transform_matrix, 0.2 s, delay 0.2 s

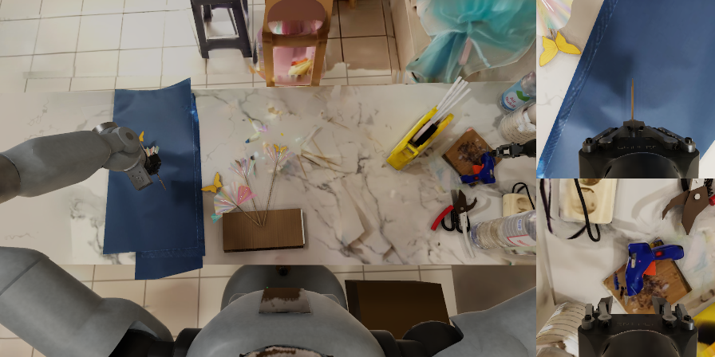R 463 -644 90, 21 1 -98, -3 100 1, 59. L 418 392 75, 9 6 -99, -53 85 0, 2. Camera 141 4 1055, 25 4 -97, 1 -100 -4
right matrix: -0.978 -0.034 0.207 0.463 -0.033 0.999 0.013 -0.644 -0.207 0.006 -0.978 0.090; gripper: 0.059
left matrix: -0.844 -0.528 0.093 0.418 -0.524 0.850 0.062 0.392 -0.112 0.004 -0.994 0.075; gripper: 0.002

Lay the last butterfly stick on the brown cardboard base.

right matrix: -0.977 -0.036 0.208 0.463 -0.034 0.999 0.012 -0.644 -0.208 0.005 -0.978 0.090; gripper: 0.060
left matrix: -0.936 -0.340 0.089 0.398 -0.338 0.941 0.031 0.328 -0.094 0.000 -0.996 0.076; gripper: 0.001
